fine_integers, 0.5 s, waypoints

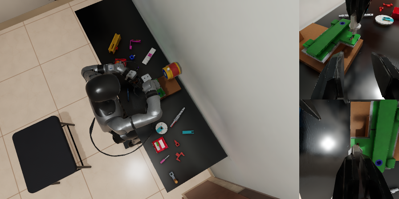R 258 20 125, 0 18 -98, 100 4 0, 7. L 222 87 106, 47 -82 -34, -87 -49 0, 36. Camera 87 -322 1257, 12 25 -96, 90 -44 0
25816,1974,12451,-20795,-21738,-1920,665,22172,8683,10640,18856,-10989,13283,3612

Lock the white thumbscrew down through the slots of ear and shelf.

26380,2032,11835,-21006,-21783,-1726,0,22171,8704,10652,18849,-10804,13290,3634
